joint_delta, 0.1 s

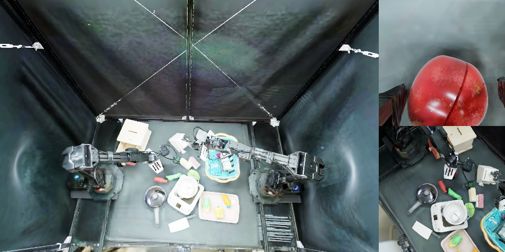R joints -20 -12 23 2 24 -2, 147 -23 263, 25 76 -59, -95 32 1, 0. L joints 17 -1 44 10 33 -29, 116 174 30, 16 -19 -97, -80 -61 -1, 64. Camera -223 -1 1229, 45 -1 -89, 2 -100 2

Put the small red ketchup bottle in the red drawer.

R500500500500500500501 L501509508504481494501
